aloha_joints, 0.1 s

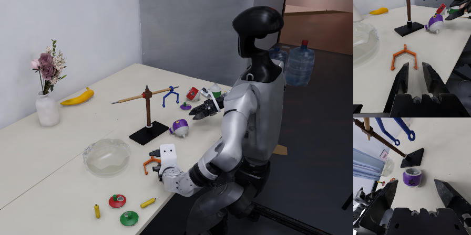R joints -6 -52 40 -32 89 3 -21, 251 -48 69, 69 58 -43, 16 -71 -68, 78. L joints 21 72 -24 14 -55 -39 -40, 195 238 44, 64 -64 -42, -71 -70 -2, 27. Camera -264 889 718, 46 -72 -52, -84 -54 0
[0.364, 1.259, -0.413, 0.240, -0.967, -0.680, -0.704, 0.32, -0.110, -0.915, 0.706, -0.563, 1.558, 0.047, -0.359, 0.91]

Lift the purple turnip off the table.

[0.364, 1.259, -0.413, 0.240, -0.967, -0.680, -0.704, 0.32, -0.112, -0.842, 0.728, -0.601, 1.537, 0.021, -0.448, 0.91]
